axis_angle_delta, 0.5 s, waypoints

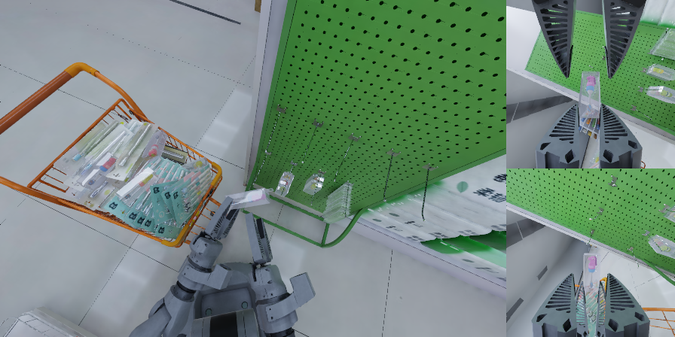R 432 -127 872, 100 7 -6, -3 -39 -92, 77. L 493 -72 844, 78 -59 23, -4 -40 -91, 50. Base. Camera 342 -63 1431, 40 -13 -91, -15 -99 8

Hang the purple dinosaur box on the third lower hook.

right position: -0.1 -0.1 -0.2; rotation: -0.01 0.93 -0.36 0.3; gripper: 7.8
left position: -0.1 -0.1 0.2; rotation: -0.44 -0.61 -0.66 0.3; gripper: 1.0
base: 0.0 0.0 0.0
